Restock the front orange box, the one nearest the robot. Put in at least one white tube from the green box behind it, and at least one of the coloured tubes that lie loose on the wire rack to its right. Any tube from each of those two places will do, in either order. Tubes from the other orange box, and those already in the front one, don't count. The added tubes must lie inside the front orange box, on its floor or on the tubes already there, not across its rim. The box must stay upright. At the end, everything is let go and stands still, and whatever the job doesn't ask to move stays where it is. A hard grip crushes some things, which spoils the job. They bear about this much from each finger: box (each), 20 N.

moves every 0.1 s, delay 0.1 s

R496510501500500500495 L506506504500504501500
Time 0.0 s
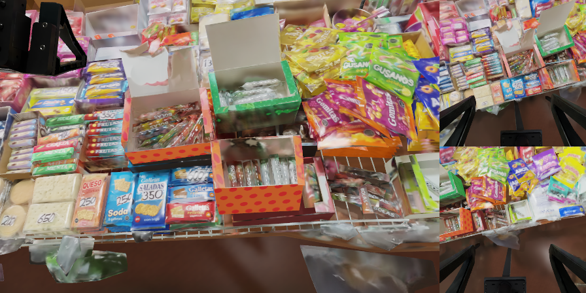C560 R583565289509589546598501479098 L444563318512587548598498480098

R493519501500500500495 L512513509499507501500
R486531502500500500489 L524526517498514502487
R481535502501500499491 L533538523497520503487
R479540502501500499487 L541548527496525504483
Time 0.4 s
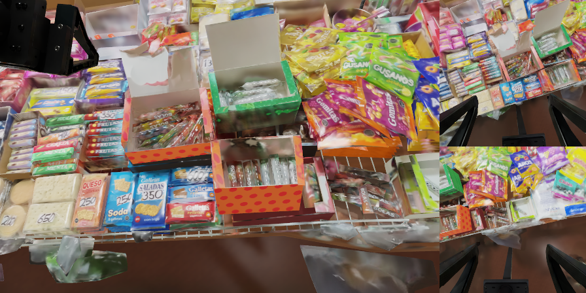C560 R579577290507590544598502481086 L450568324516587548595500469086

R480543502501501499491 L545552528495528504489
R481544502500502499487 L548553528495529504484
R481543501500502499491 L550553527495530504488
R481543502501502499487 L550552526496531504483
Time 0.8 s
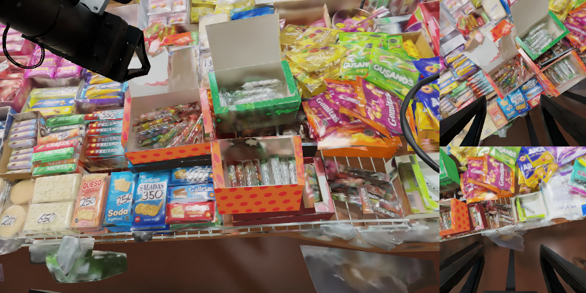C560 R572594291507590542598501482069 L464585335523589539582503443065

R481543502501502499491 L550552526496532503489
R481543502501502499486 L550552527496532503484
R482543502500502499490 L551547530498533502489
R482543503500503499487 L553543532500533501484
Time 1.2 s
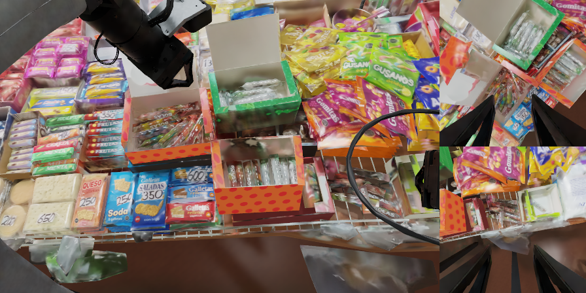C560 R565610292507590542599500483051 L479604345527593524561503421044

R482546504499503500491 L553542532500533501489
R483549504498502500487 L548541527500531501492
R485550504498502500491 L542540522499529500500
R489548508499502499493 L531530514499523500500
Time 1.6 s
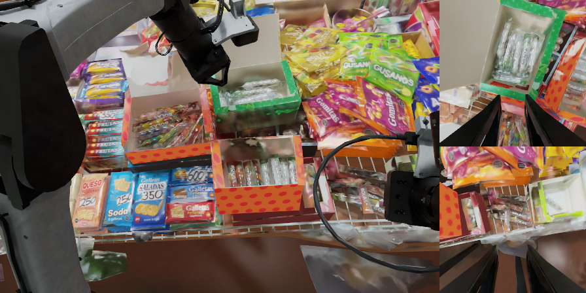C560 R559627294506591542599501484035 L493619356530595514534503406031

R493548510 L524521510500518499500
R497538510498501499500 L516511504500511498500
R499530507 L511504501500507497500
R499514506 L508500500500504497500
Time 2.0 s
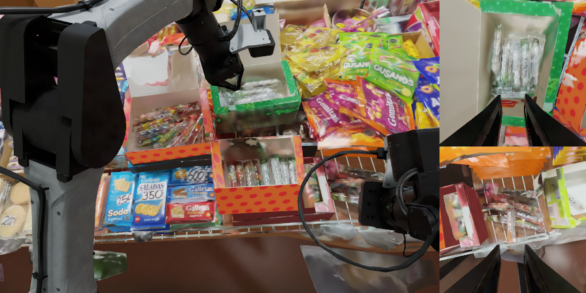C560 R557641297507592540598500483032 L498625358530595510521503402031

R500505503 L507500499499503497500
R500500503 L507500499499502497500
R500499503 L507501499499502497500
R500499503 L506502498
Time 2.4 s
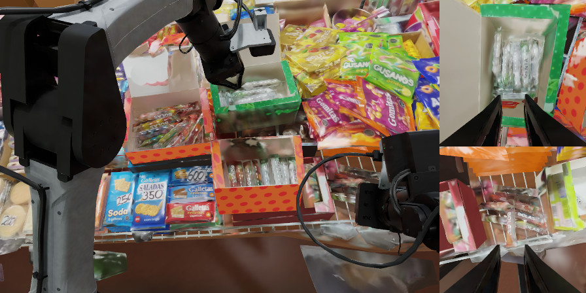C560 R557643298507592539598500483032 L498624359531594510520503402031

R500499503 L504502498
R500500502 L503501499
hold
hold
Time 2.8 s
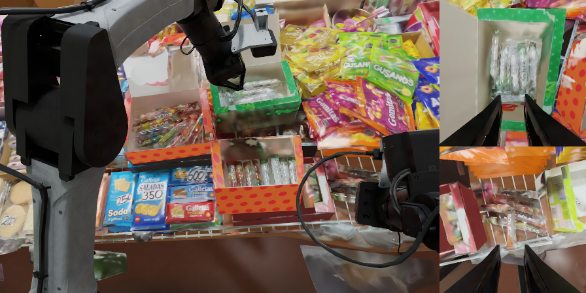C560 R557643298508591540598500482032 L499625358533594508519502402031

hold
hold
hold
R499509504 L505512500500497501489
R500518507500499500500 L510525500500495501489
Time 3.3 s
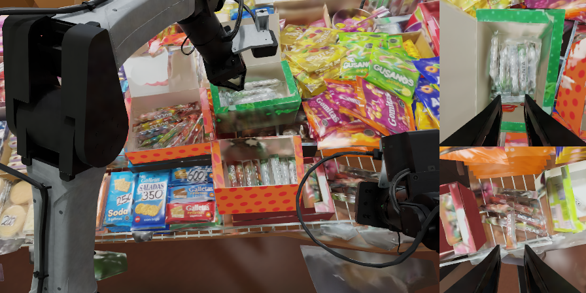C560 R557643299508591541598500482032 L500625359534594509519503402025

R500523506 L511535498499495501495
R501521504 L505542494495495503500
R501512503 L498533494495495504500
R501509503 L497525497497496503500
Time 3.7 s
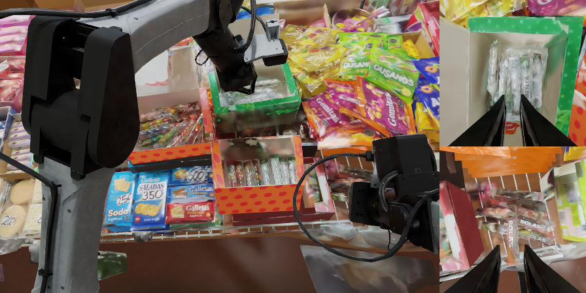C560 R557650301508591540598499483032 L505634359535593510520503402021

R502509505 L497520498498496503500
R502511506 L497517497498497503500
R502511506 L496517496497497503500
R502506505 L496514493498497503500
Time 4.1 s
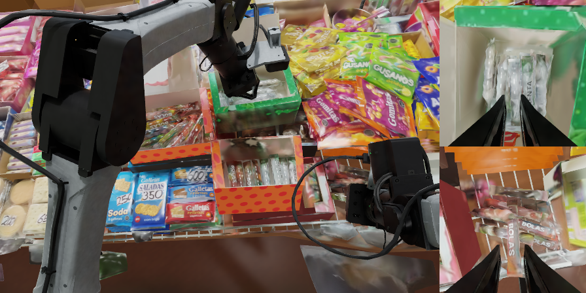C560 R557654302508591540598499483032 L506637360535593510520503402021

R502501505 L496512491498497503500
R501498506 L495510490498497503500
R501497506 L495506494499497503500
R501497505 L494506494498497503500
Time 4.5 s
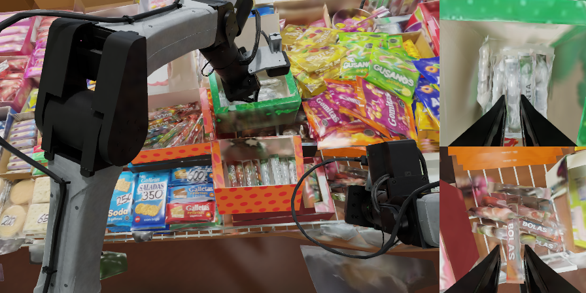C560 R557655302508592539598499483032 L507639359535593510521503402021

R501497505 L494508494498497503500
R501497505 L494511495498497503500
R501497505 L494511496498497503500
R500497505 L493513495498497503500
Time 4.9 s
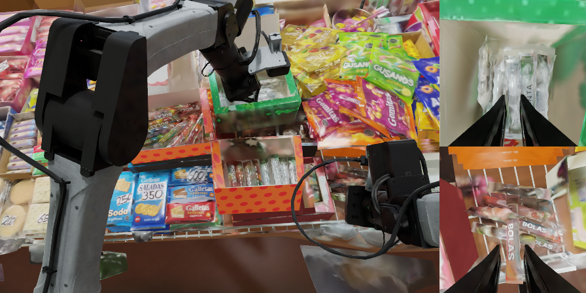C560 R557655302508592539599498484032 L507639359535593511521504402021

R500497505 L493515496498497503500
R500498504 L493514495497497503500
R500499502 L493514494497497504500
L493513494497497504500
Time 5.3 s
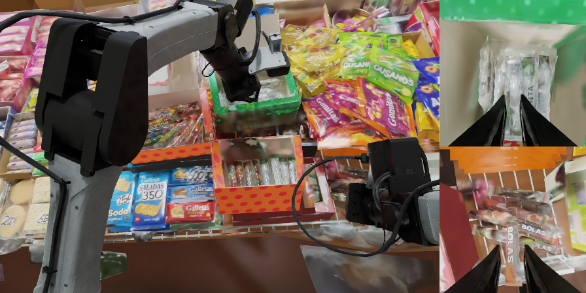C560 R558655303508591540599499484032 L507639360535593512521504402021

L493513494497497504500
L493513494497497504500
L493513494497497504500
L493513494497498503500
L493512494497498503500
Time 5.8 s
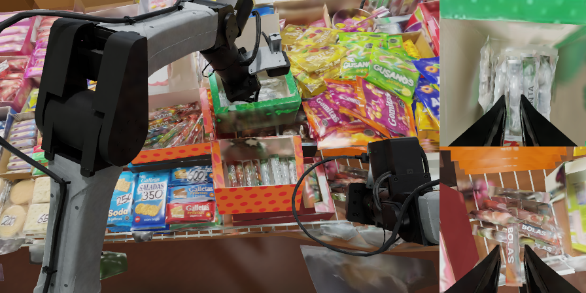C560 R557655303508591540599499484032 L507640360535593512522505403021

L494511493497499503500
L494511493497499503500
L497502499
L498501499
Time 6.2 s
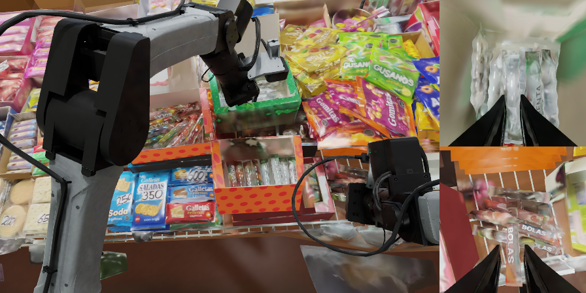C560 R557655303508591540599499484032 L506642359533594511523503403021

L498501499
hold
R500500500500499500478 L499500500
R500500500500499500478 L500499500
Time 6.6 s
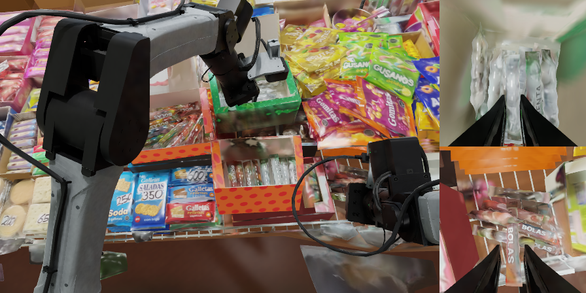C560 R557655303508591540599499484021 L506642359533594511523503403021

R500500500500499500489 L500499500500500500490
R500500500500500500495 L500499501500500500490
R500500500500500500495 L500499500500500500494
R500500500500500500495 L500499501500500500495
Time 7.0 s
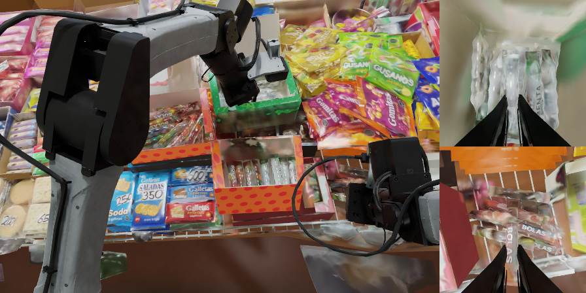C560 R558655303507591540599499484015 L506642359533594511523503403015

R500500500500500500506 L500499501500500500495
L500499500500500500495
R504498499 L499493502500500500506
R508496497 L498487503
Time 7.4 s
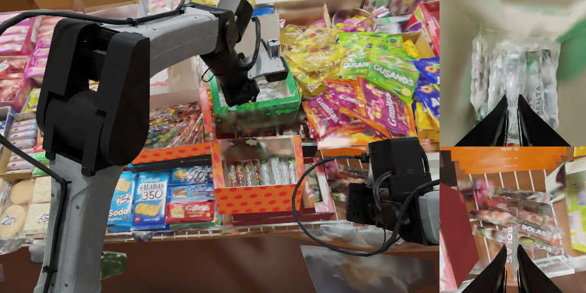C560 R558655303507591540599499484015 L506642358532594510523503403015

R512495496 L499478504
R514494494 L500469509
R513492493 L502457512505500497500
R512490491 L504448515506501496500
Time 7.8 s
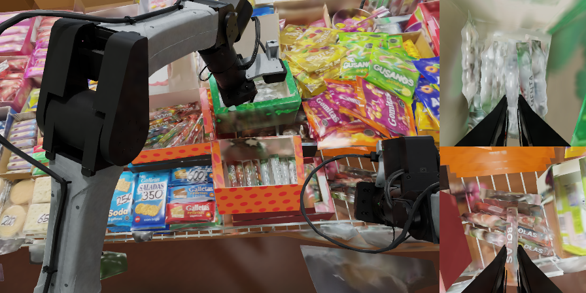C560 R562654303508591541598499482015 L503640355528596504523497403015

R506478489 L506436514506503495500
R502466489 L508425515507505495500
R499452495502496500500 L509426499506507494500
R499444502504495500500 L510433482505510494500
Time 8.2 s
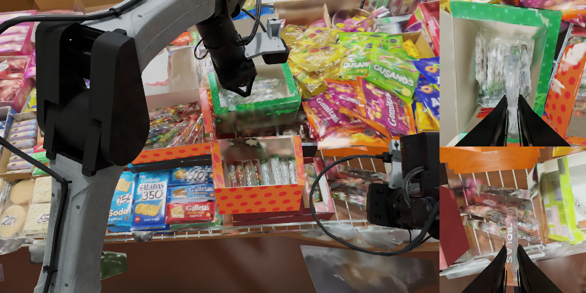C560 R564646299507593536599499484015 L503624355527596501522495403015

R499444506505485500500 L510453457503511495500
R497448507505476499500 L516456444505512492500
R496453505504469499500 L518467434505512491500
R493454504504464499500 L517479433504511491500
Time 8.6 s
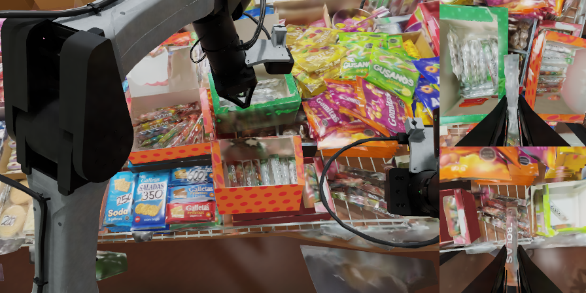C560 R565630300501593538600499500015 L503620336524597493513490401015

R491455506505462500500 L513491439502509492500
R490456509506461500500 L512496446501508493500
R487463515506460500500 L512492462502505492500
R485471519506460500500 L512487475503503492500
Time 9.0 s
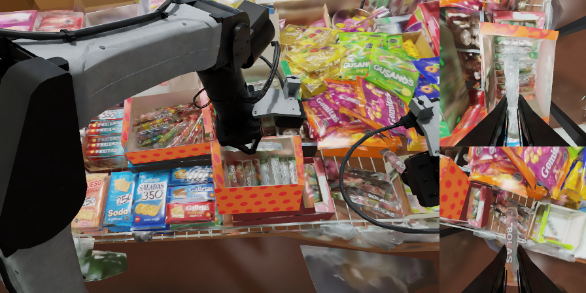C560 R564617302487592538594499535015 L504626315521597486503485401015

R483485521504464500500 L512481490504501491500
R484493519502468500500 L512477499505501490500
R487496512501478501500 L513476504505501490500
R490497505501487501500 L513476504506501490500
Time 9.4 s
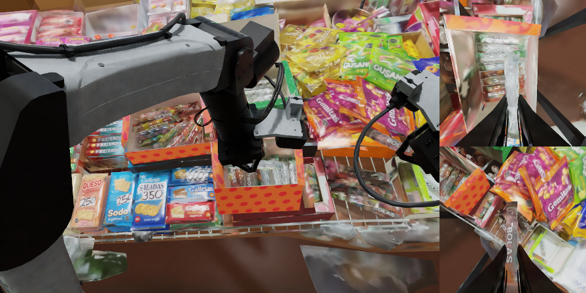C560 R561613310477591534579497562015 L504627311521597485503484401015

R492498499501493501500 L513476505506501490500
R493498497500496501500 L512476505505501491500
R493499497500497502500 L510479503504501492500
R493499497500498502500 L508486503503501495500
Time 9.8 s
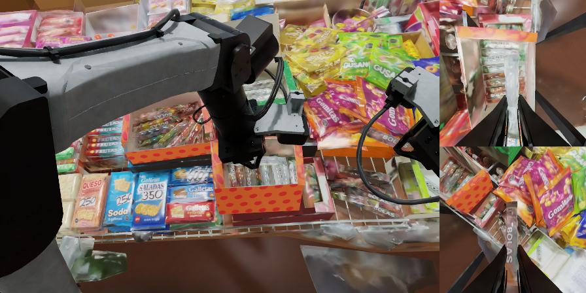C560 R560613310475591534576496565015 L505623312526596488502487401015

R495499497 L506492503502501497500
R496499497 L504495503
R497499498 L503496503
R498499498 L501498503
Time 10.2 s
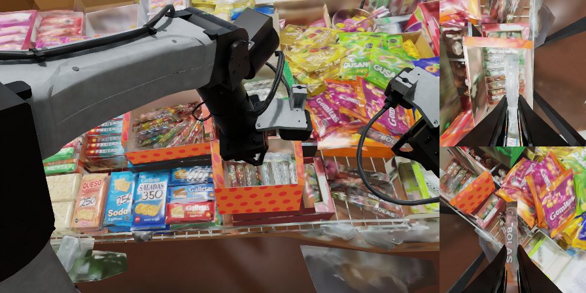C560 R559613310474590534575497566015 L507621312529595489501488401015

R498499499
R499499499
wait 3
L499511500
L499521500500502500500
L497535498
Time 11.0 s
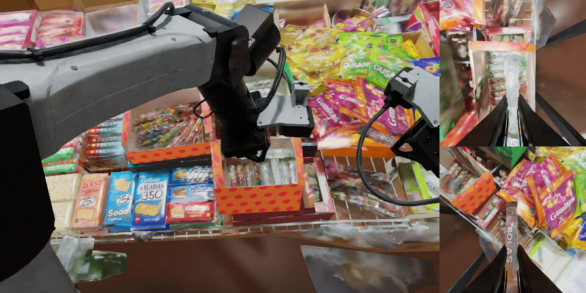C560 R559612310474590534575497566015 L508621314531595493500492400015

L493547492496501503500
L492551491495500504500
L491551489494500505500
L491544489494500505500
